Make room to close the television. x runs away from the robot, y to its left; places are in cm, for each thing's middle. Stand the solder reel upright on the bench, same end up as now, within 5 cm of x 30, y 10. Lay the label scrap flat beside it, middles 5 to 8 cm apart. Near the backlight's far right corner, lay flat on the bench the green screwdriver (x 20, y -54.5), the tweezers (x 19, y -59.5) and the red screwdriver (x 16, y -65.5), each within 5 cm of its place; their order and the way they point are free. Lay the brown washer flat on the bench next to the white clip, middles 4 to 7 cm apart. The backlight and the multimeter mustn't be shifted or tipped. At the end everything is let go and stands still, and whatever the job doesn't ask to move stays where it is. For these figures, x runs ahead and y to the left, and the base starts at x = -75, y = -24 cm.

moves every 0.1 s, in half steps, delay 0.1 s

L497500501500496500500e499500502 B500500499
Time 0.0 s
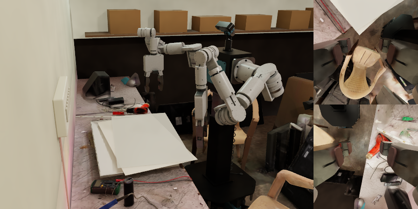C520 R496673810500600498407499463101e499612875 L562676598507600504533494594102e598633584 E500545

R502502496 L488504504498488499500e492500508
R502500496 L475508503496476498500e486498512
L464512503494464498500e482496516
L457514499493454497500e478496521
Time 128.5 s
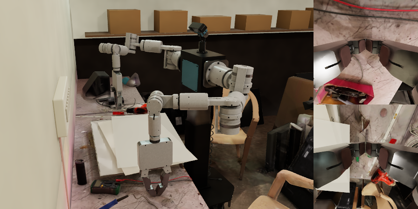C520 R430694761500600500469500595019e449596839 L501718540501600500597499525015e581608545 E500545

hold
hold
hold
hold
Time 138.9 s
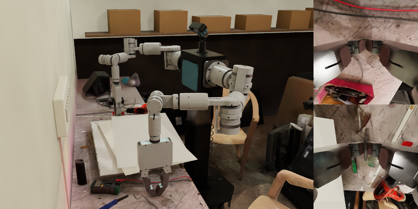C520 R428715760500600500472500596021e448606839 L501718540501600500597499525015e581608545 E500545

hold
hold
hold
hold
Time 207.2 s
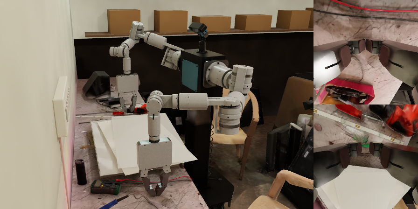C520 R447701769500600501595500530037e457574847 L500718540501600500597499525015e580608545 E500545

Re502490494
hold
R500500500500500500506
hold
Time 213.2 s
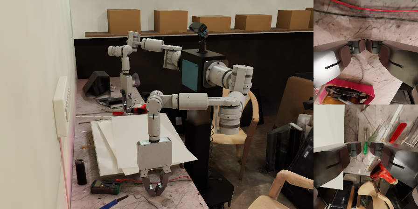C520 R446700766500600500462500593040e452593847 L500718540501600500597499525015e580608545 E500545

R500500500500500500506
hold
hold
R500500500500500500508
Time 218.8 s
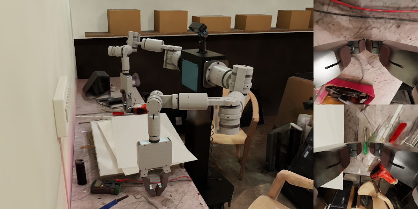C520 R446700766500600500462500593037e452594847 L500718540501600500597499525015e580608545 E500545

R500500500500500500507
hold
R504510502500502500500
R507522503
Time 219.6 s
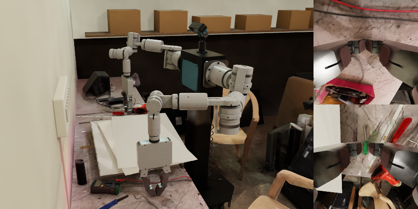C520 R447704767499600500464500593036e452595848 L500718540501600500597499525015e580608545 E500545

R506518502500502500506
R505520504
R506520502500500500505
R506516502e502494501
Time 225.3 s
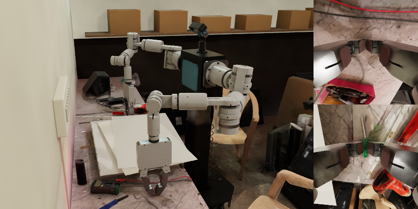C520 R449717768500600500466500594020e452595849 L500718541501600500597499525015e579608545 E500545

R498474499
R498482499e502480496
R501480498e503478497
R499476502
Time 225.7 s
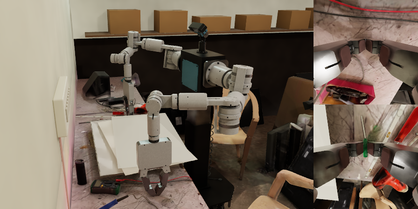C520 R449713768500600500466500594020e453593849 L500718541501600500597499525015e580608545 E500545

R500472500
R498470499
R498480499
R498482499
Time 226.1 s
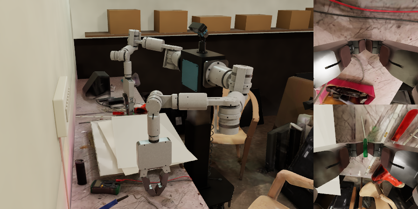C520 R450708768500600500466500594020e453590849 L500718541501600500597499525015e580608545 E500545

R500476500
R500470500
R500470500
R498472499
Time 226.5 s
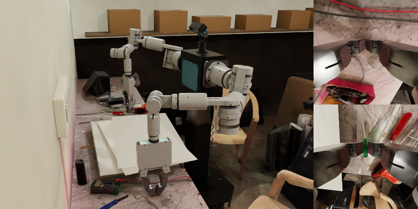C520 R450704768500600500466500594020e454588849 L500718541501600500597499525015e580608545 E500545

R498478499
R498490499e503484497
Re502488496
hold
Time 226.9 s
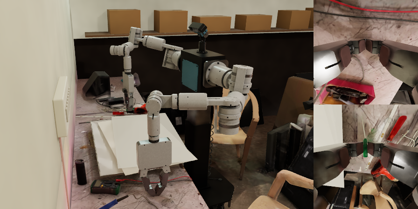C520 R449699768500600500466500594020e455585850 L500718541501600500597499525015e580608545 E500545

hold
hold
R495498496e498500495
R476496484499500502500e495500487
R448494468498500504500e490500477
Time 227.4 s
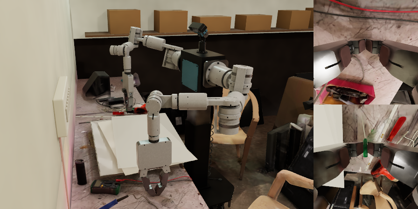C520 R448699768500600500466500594020e454585849 L500718541501600500597499525015e579608545 E500545

R426492455496502505500e488502467
R408490445495504507500e486504460
R393490439494504509500e484508450
R385490438494502509500e484510444
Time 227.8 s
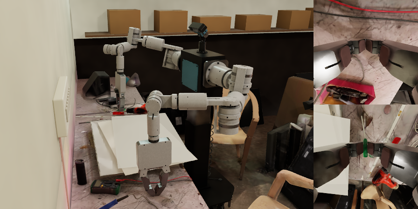C520 R431697758495600497467501595020e452585841 L500718541501600500597499525015e579608545 E500545

R380492440495504507500e484510438
R380494445495506507500e487512432
R385498453497506507500e489514431
R396502464500504506500e492514430
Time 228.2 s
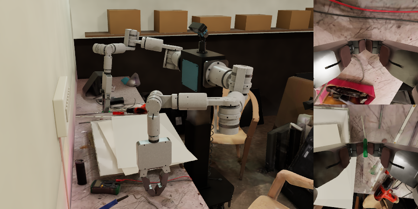C520 R405695747489599494470502595020e449588828 L500718541501600500597499525015e579608545 E500545

R402508471500504504500e494516429
R415512481499506502500e497516432
R431518489500506500500e500516437
R445520497503504499500e502516442
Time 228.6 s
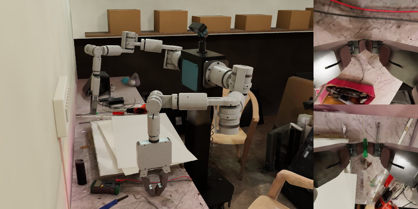C520 R384697742486599494473502596020e448591814 L500718541501600500597499525015e580608545 E500545

R457520500503504499500e504514448
R471520501e503512460
R481516503503502499500e502508473
R490508503e502506479
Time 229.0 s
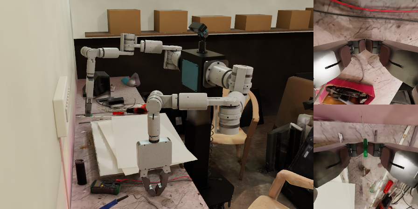C520 R375700742486599496475500597020e448593805 L500718540501600500597499525015e580608545 E500545

R499504497e500502494
hold
hold
hold
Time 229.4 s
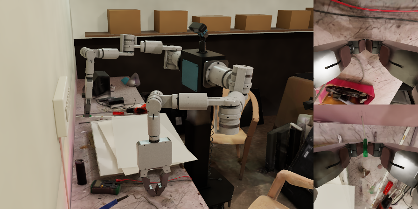C520 R375701742486599497475500597020e448594802 L500718540501600500597499525015e580608545 E500545

hold
R500512500
R500522500
R502526501
R502520501
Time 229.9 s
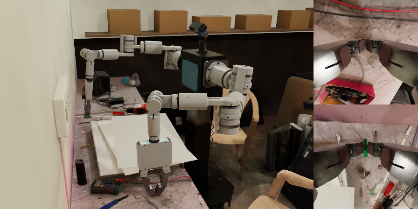C520 R375703742487599497475500597020e448595802 L500718540501600500597499525015e580608545 E500545

R501518503
R501518503
R502518501
R502516501
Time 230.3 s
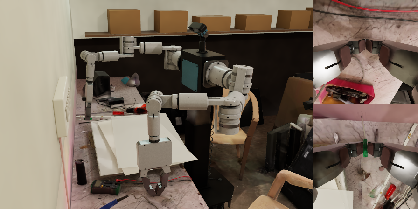C520 R375708742487599497475500597020e448597803 L500718540501600500597499525015e580608545 E500545

R502516501
R500514500
R500512500
R500512500
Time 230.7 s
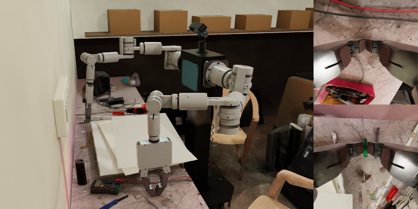C520 R375711742487599497475500597020e447599803 L500718540501600500597499525015e580608545 E500545

R502510501
R502508501
R499508502
R500508500
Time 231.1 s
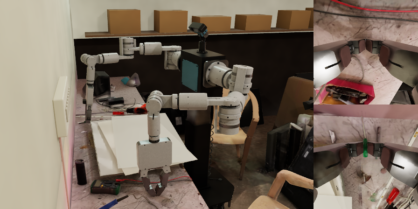C520 R375713742487599497475500597020e447600804 L500718540501600500597499525015e580608545 E500545

R500506500
R500506500
R500506500
R500506500
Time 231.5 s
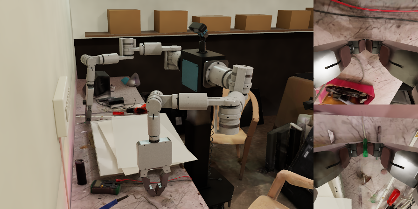C520 R375714742487599496475500597020e447601804 L500718540501600500597499525015e580608545 E500545

R500504500
R500504500
R500504500
R502506501
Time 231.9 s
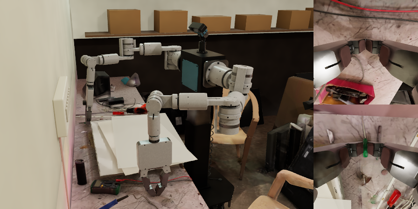C520 R375715742487599496475500597020e447601804 L500718540501600500597499525015e580608545 E500545

R500506500
R500506500
R500504500
R500504500
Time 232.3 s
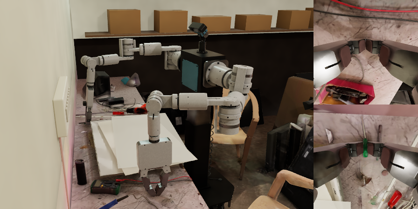C520 R375716742487599497475500597020e447602804 L500718540501600500597499525015e580608545 E500545

hold
hold
hold
hold
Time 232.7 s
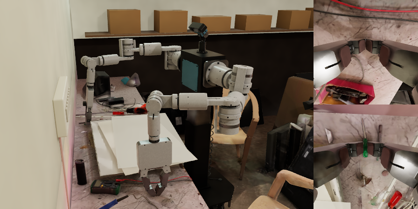C520 R375716741487599496475500597020e447602804 L500718540501600500597499525015e580608545 E500545

hold
R500502500500500500516
R500500500500500500516
hold
hold
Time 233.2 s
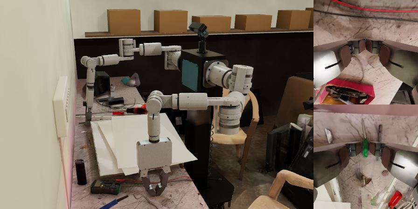C520 R375717742487599496475500597034e447602804 L500718540501600500597499525015e580608545 E500545

hold
hold
hold
R500500500500500500505
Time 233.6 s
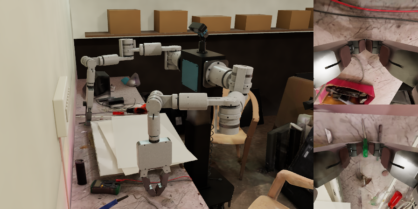C520 R375717742487599496475500597033e447602804 L500718540501600500597499525015e580608545 E500545

hold
hold
hold
hold
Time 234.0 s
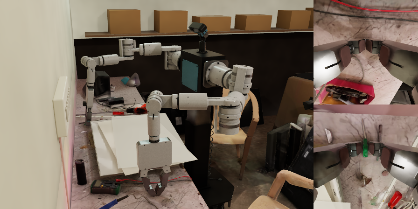C520 R375717742487599496475500597035e447602804 L500718540501600500597499525015e580608545 E500545

hold
R500500500500500500505
R500500500
hold
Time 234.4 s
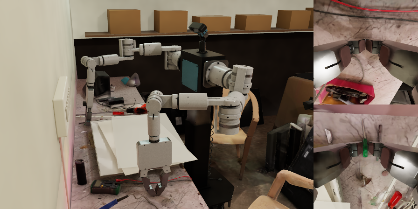C520 R375717742487599497475500597032e447602804 L500718540501600500597499525015e580608545 E500545

R499500502500500500505
hold
hold
hold
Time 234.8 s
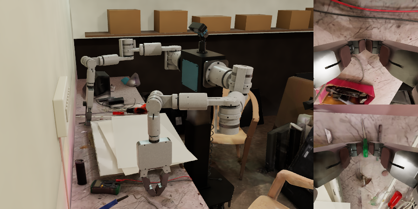C520 R375717742487599497475500597034e447602804 L500718540501600500597499525015e580608545 E500545

hold
hold
R500500500500500500505
hold
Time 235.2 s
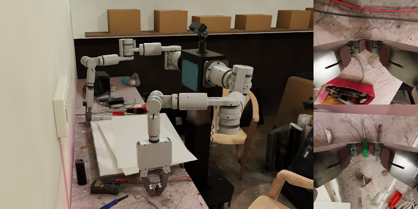C520 R375717742487599497475500597033e447602804 L500718540501600500597499525015e580608545 E500545

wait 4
R500496500
R500494500
R500484500
R500474500
R500478500500500500506
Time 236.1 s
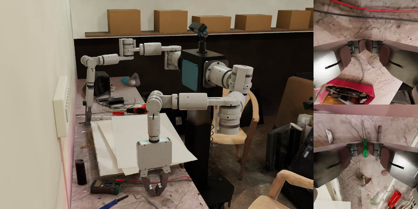C520 R375715742486599497475500597032e447601804 L500718540501600500597499525015e580608545 E500545

R503480499
R504474500
R504470502499500502507
R506472502
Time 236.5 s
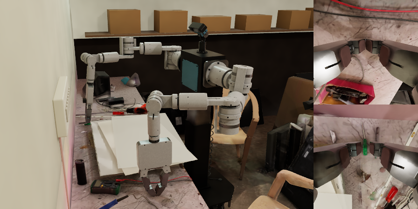C520 R376710742486599497475500597034e447599804 L500718540501600500597499525015e580608545 E500545

R506472502
R504482502500500500507
R504482502
R508476501
